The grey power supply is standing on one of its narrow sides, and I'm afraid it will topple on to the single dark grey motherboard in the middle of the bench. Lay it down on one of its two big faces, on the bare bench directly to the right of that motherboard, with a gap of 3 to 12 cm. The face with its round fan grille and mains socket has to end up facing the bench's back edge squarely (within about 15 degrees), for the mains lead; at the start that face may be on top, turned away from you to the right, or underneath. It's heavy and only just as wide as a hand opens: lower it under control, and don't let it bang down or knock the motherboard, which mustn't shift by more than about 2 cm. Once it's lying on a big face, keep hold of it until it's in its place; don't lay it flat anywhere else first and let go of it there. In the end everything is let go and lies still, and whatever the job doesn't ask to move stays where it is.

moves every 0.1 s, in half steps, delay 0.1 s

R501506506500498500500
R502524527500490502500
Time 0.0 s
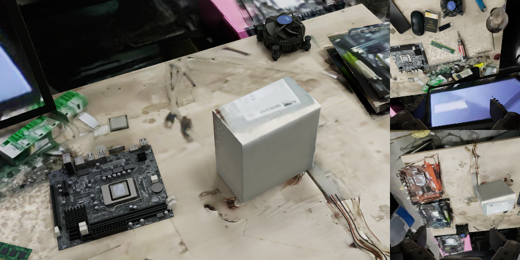C546 R574571362491588547402500481088 L393571328491587549401499484088

R501552555501478504500
R500582579503466509500
R495610594504458511500
R488632601508450513500
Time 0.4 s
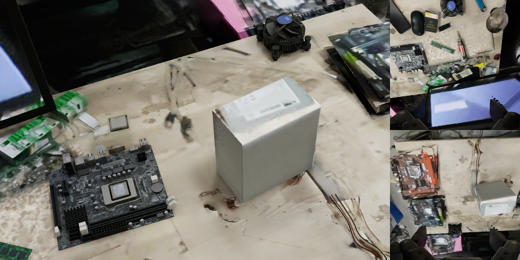C546 R574582372481587546406497467088 L393571328491587549401499484088

R478654602512446514500
R465668592516444515500
R454678576520444517500
R443678556523444518500
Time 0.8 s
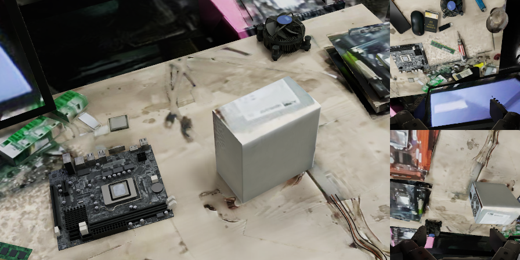C546 R570609390459581542422493437088 L393571328491587549401499484088

R436672536527448521500
R428660517529454519500
R425642500531460519500
R425622486530466517500
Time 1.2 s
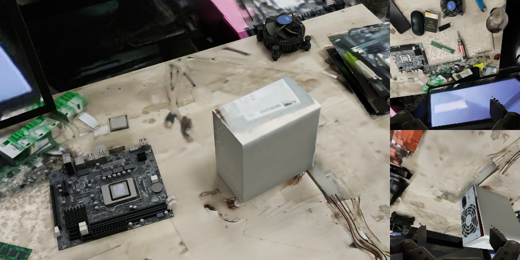C546 R558640396437567539447498415088 L393571328491587549401499484088

R432600479528472517500
R443576477522478514500
R456554481518484511500
R472532487511492506500
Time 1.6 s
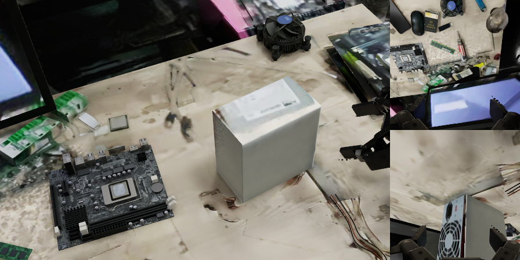C546 R548656393426555537460508409088 L393571328491587549401499484088

R487514494506496503500
R496502497
hold
hold
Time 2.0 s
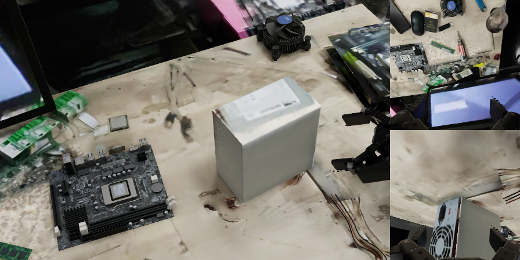C546 R544660391422552537464511407088 L393571328491587549401499484088

hold
L503502507
L512510524500504500500
L526522551502506502500
L545536576502510502500
L564548597504512503500
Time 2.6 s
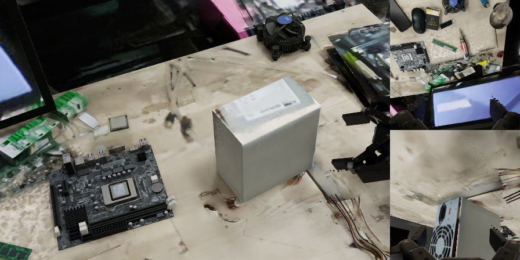C546 R544660391422552537464511407088 L396573334492586550401499486088

L581562612504516503500
L600576621503520505500
L616590622503522505500
L635604617505524505500
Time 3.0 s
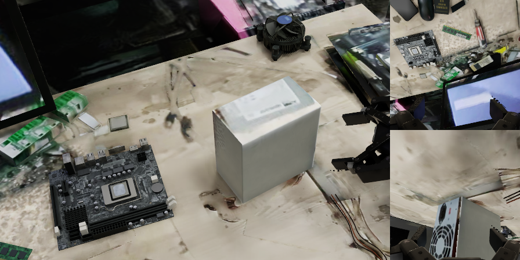C546 R544660391422552537464511407088 L411584354495585553400497496088

L649616605507524505500
L662624590507524505500
L669632573506524503500
L672636554506526503500
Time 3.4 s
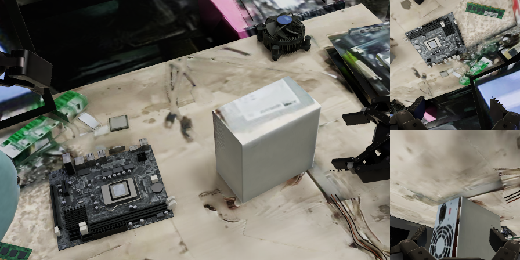C546 R544660391422552537464511407088 L438605372501582557401494511088

L671638531508526503500
L664636510508526503500
L653632492508524501500
L641626478506524501500
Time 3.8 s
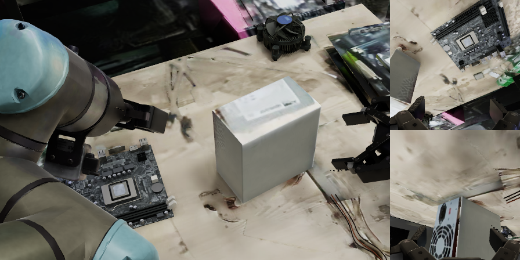C546 R544660391422552537464511407088 L469629378510580559404492527088

L625616465506522501500
L608604458506520501500
L590590456506518501500
L576576457504516501500
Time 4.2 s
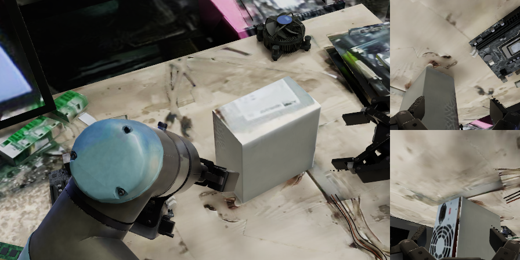C546 R544660391422552537464511407088 L491650372518577561409490539088

L559560463504512501500
L541544470502508500500
L523528481
L509512491
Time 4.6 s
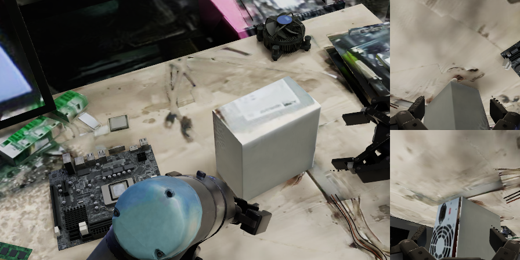C546 R544660391422552537464511407088 L501660365522576561412489545088

L502504498
hold
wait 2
R491504505 L504504511504502499500
R480508509 L509506522507502497500
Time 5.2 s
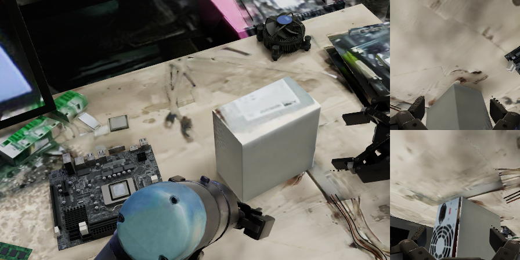C546 R544660391423552537464511407088 L501661365522576561412489546088

R478508509 L508506524507500497500
R477508506 L508506526507498497500
R477508506 L508506526509500497500
R477510506 L508506524509500497500
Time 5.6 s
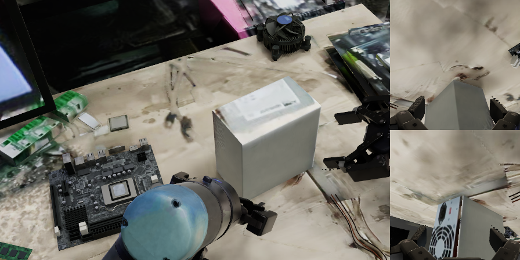C546 R541661393423552537464512408088 L503662369524573564412489546088

R479508505 L509504522509500497500
R481508505 L509504522509498497500
R479508505 L510506524509500497500
R479508505 L509504522509500497500
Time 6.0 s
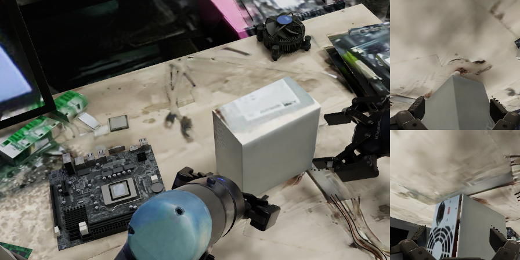C546 R537662394423552537464512407088 L505663373525569568411488545088

R479506503 L509504520507500497500
R482506501 L509502518507500497500
R484506501 L509502518507500497500
R488504500 L506502513
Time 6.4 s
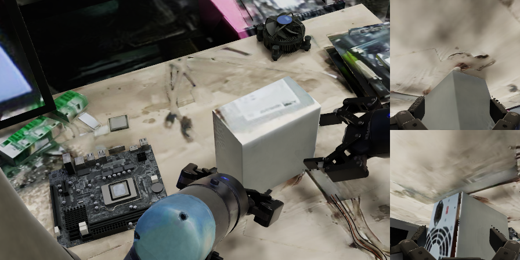C546 R534663395423552537464512407088 L507664376526566571411487544088

R488504498 L504502511504498499500
R490504498 L505502509
R488504498 L506500511504498499500
R488504498 L509500509504500499500
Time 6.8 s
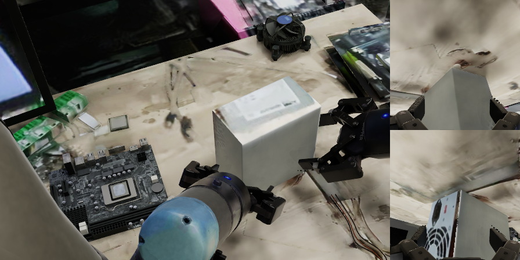C546 R532663395423551537464512408088 L507664378526564573411487543088

R490504496 L507500509
R490506496500498500500 L507502507504500499500
R490504496 L507500507
R492504499 L505500505
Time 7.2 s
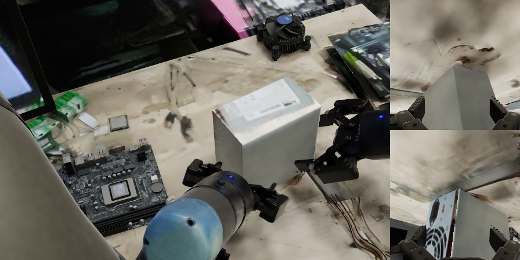C546 R530664395422551537464512407088 L509665379526562574411487543088

R492502499 L505500505
R494502497 L505502505
R492502497 L505500505
R495502495 L505500505
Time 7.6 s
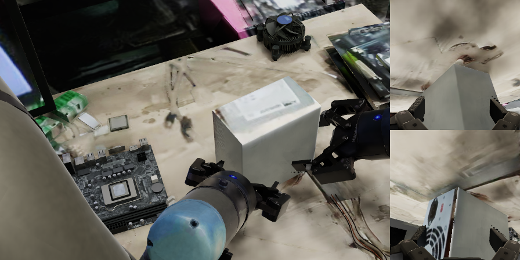C546 R529664395422551536465512407088 L509665380526561575411486543088

R492502497 L504500503
R495502495 L505500505
R494502497 L504500503
R495504495 L505500505
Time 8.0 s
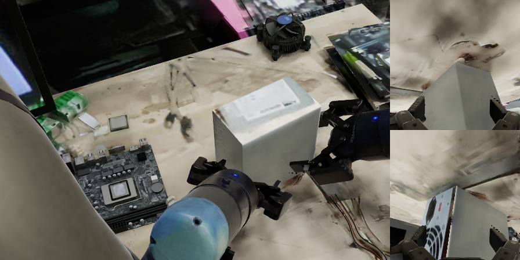C546 R528664394422551536465512407088 L510665381526561575411486543088

R493502495 L504500503
R493502495 L505500505
R493502495 L506500503
R496502497 L506500503
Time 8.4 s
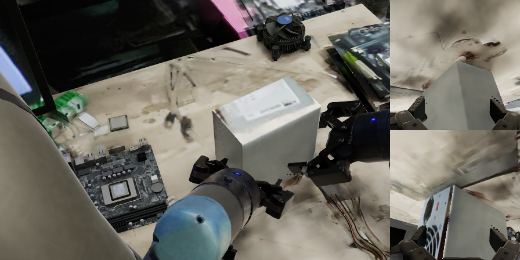C546 R528664394422551536465512407088 L511665381526561575411486543088

R496502497
R496502497
R496502497
R496502497
R496502497
R496502497
R496502497
R496502497
R496502497 L504498501
R496500497 L504496501
R494494497496498499500 L506492501
R494490497496496497500 L506486501498498498500
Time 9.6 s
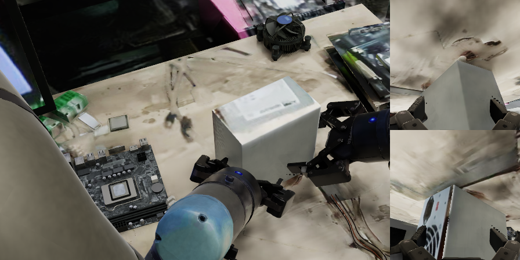C546 R527664394422552536464512407088 L511665381526561575411486543088

R494480501493490495500 L508476501493492495500
R493478503489486490500 L510468502487488492500
R493474507484480485500 L514464502482482489500
R495476507482478483500 L514466500478480486500
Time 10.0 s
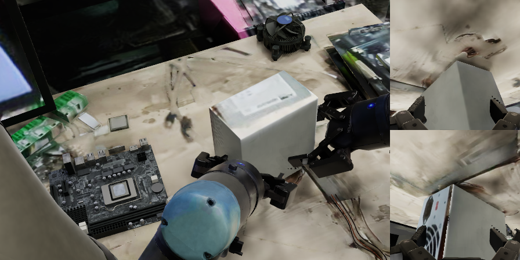C546 R527661394423557529470508405088 L511662381523565572408490538088

R493478509480476483500 L516468503476476484500
R493482509481476481500 L514470504476476484500
R492486511481474479500 L513474506478476482500
R492488511481474479500 L513474506478476482500
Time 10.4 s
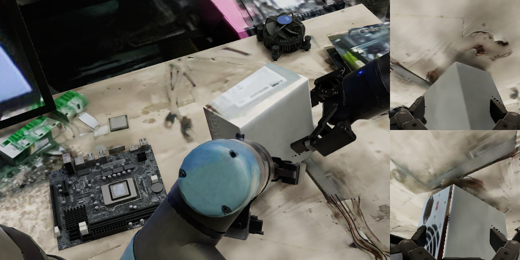C546 R527657396427567513483500401088 L513659381519573565404501526088

R493494509486480484500 L511480506484482485500
R493498503492486489500 L509484506489488490500
R494502499495492493500 L505488505495494493500
R494500501495492495500 L507488505497494493500
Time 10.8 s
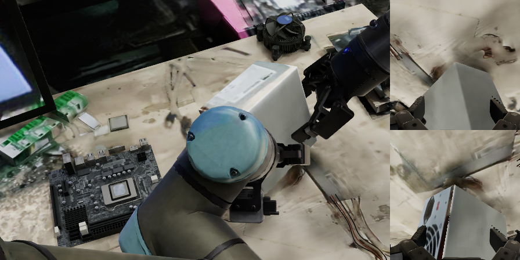C546 R526655398434575498496493400088 L514656382517579559402512513088

R494502499495492495500 L505488505497494493500
R496500499495492495500 L507488505497494493500
R496500499495492493500 L508488503495494493500
R494500499495494495500 L505488505497496493500
